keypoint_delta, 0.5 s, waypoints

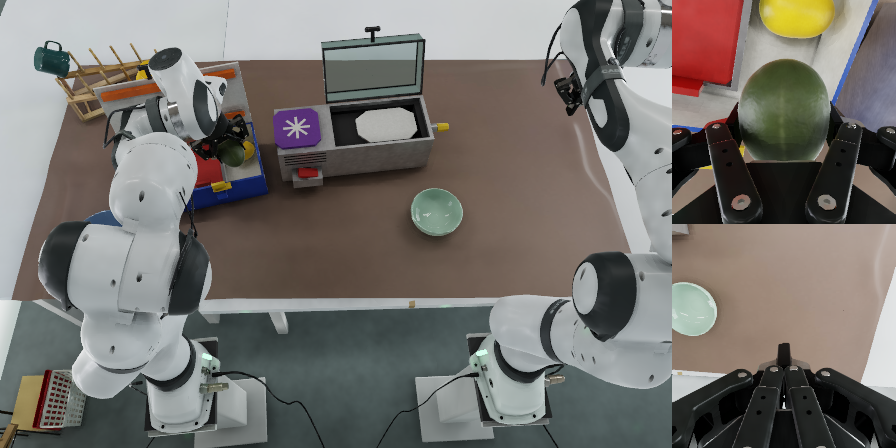R 489 788 658, 1 100 0, 99 -1 11, 0. L -265 1021 708, 18 98 4, 86 -18 48, 62. Camera 1163, 0 90 44, 100 0 0

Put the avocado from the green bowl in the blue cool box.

R500500500 L502559499467508480535494519
